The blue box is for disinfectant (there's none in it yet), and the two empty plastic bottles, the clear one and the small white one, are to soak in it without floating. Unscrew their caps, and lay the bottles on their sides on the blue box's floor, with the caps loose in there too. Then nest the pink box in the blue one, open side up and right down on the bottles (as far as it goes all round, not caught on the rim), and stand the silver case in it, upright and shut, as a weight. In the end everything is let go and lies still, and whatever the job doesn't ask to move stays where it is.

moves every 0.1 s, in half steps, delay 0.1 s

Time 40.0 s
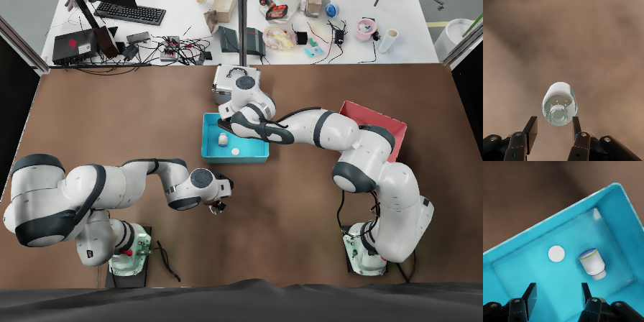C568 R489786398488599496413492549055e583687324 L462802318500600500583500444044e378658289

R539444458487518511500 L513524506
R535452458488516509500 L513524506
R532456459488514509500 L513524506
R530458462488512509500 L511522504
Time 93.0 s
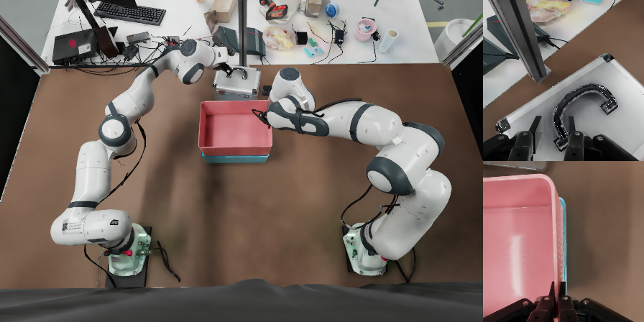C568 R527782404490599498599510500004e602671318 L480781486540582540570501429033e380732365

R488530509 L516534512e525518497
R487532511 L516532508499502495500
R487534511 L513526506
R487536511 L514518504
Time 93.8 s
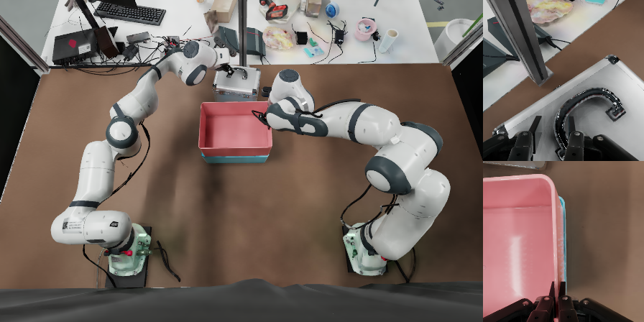C568 R527784404490599498599510500004e601672318 L481784488539582542571503429033e385733364

R488530509 L509518496497502493500
R489528507 L508518498499504495500
R490524505 L508514498
R491516504 L507510500
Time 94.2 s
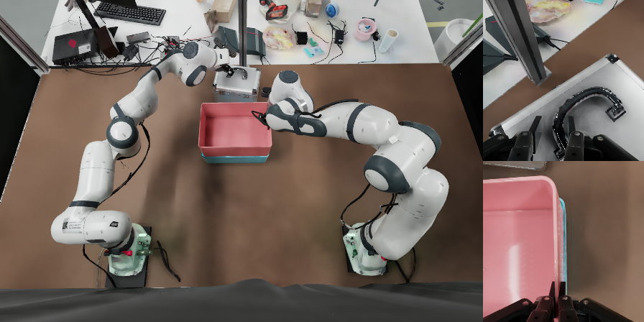C568 R526786405490599499599510499004e601672319 L481785488541581541570501429033e385734364

R493508500 L505506499
R494500499
R493498496
R495496497
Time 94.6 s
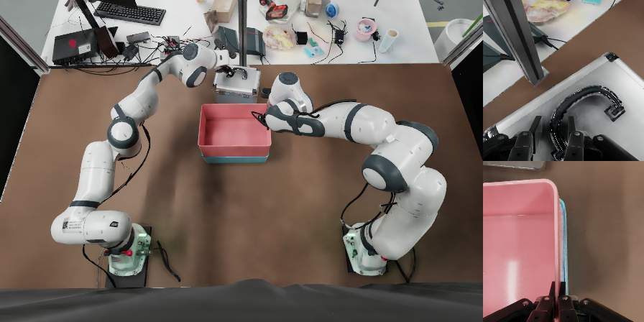C568 R526788405489599498599511499004e600673320 L482786487542581541570500428033e385735364

R497496501
R499496502
R499496502
R499496502
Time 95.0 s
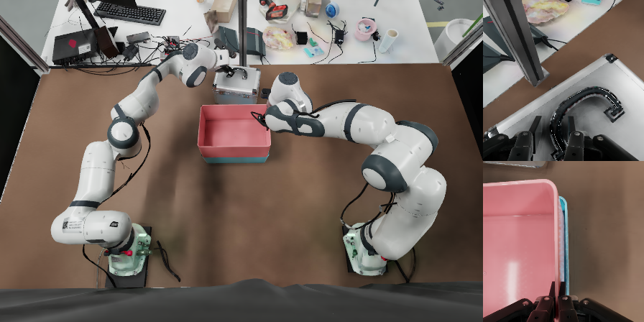C568 R525788405488599498599512499004e600673320 L482786488542581541569500428033e385735364

R499496502
R499496502
R499496502
R499496502
hold
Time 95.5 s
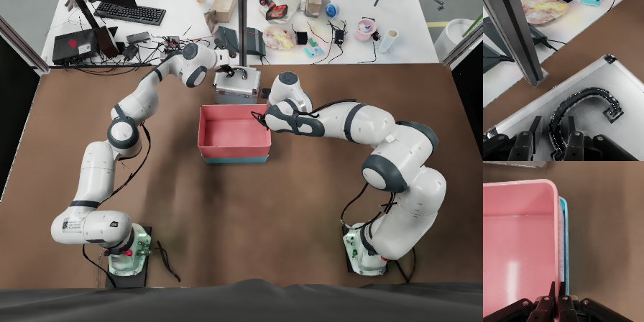C568 R525788405488599498599512500004e600673320 L483786487542581541569500428033e385735364

hold
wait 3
R500488500
R500478500
R500468500
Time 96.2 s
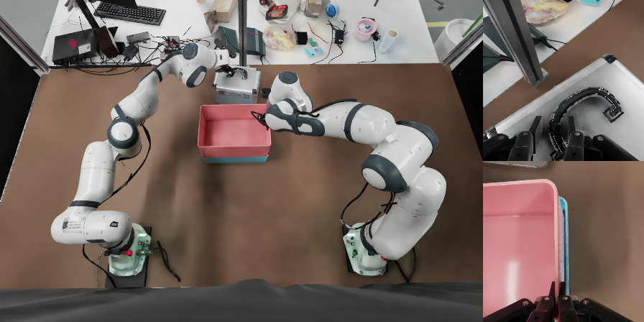C568 R525788405488599498599512500004e600673320 L483786487542581541569500428033e385735364

R500460500504502500496
R503456499518502501496
R508452498532504501496
R512460496531504500496
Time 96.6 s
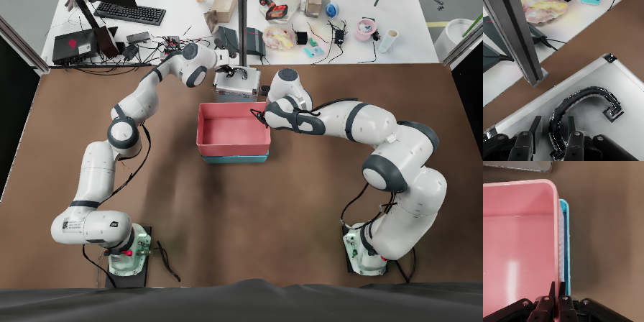C568 R524784406488599500599512501004e600673319 L482786487542581541569500428033e385735364

R517472487523504497496
R522482483514506497496
R530492490509506496496
R530496497508508495496
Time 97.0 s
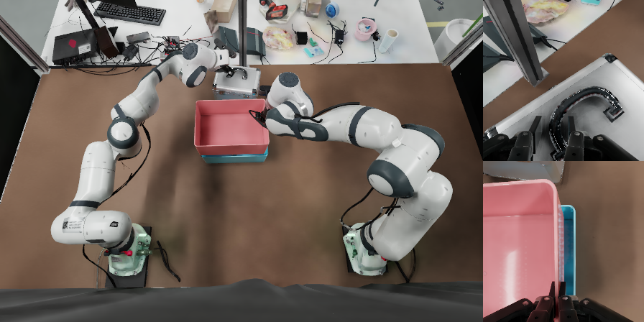C568 R522781406486599507599514503004e602670316 L482786487542581541569500428033e385735364

R530496497508508495496
R525496494506506494496
R518496490504504498496
R508496491
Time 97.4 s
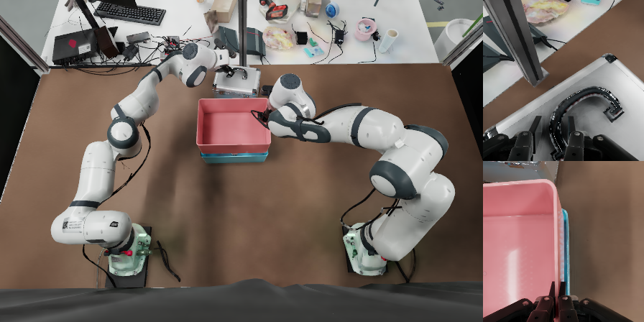C568 R525780406488599510599512501004e603669314 L482786487542581541569500428033e385735364

R503498495
hold
R498504503
R497504505
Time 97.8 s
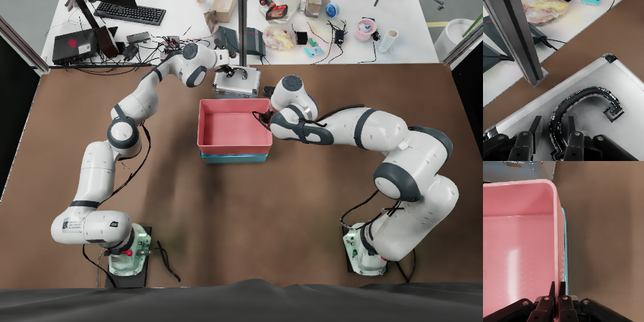C568 R526779404488599511599512500004e604668313 L482786487542581541569500428033e385735364

R497504505
R497504505
R497504505
R495504504
R495504504
R495504504
R492502509
R491500515501498498496
R488498521
R487498522499496497496
R489500519
